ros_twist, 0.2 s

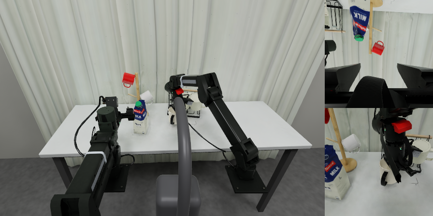R 443 -42 85, 8 -15 -99, 89 45 0, 3. L 245 269 252, 100 3 -7, -4 100 -5, 84. Camera -452 60 684, 85 0 -52, 1 -100 0

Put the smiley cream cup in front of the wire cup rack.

right_twist: {linear: {x: 0.023, y: 0.019, z: -0.032}, angular: {x: 0.00, y: 0.01, z: 0.00}}
right_gripper: {position: 0.000}
left_twist: {linear: {x: 0.000, y: 0.000, z: 0.000}, angular: {x: 0.00, y: 0.00, z: 0.00}}
left_gripper: {position: 0.084}
